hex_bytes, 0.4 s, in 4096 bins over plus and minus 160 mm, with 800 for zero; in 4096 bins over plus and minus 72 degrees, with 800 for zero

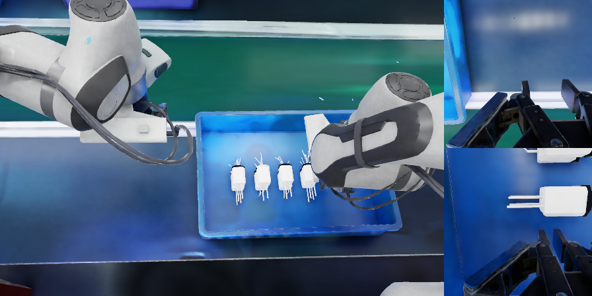R 287 823 344, -6 100 -3, -4 3 100, 14. L -136 718 388, 0 100 0, -100 0 -5, 42. Camera 857, 5 89 45, 100 -5 0

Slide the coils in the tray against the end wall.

81A82A825800800800D7880080080080080080085D
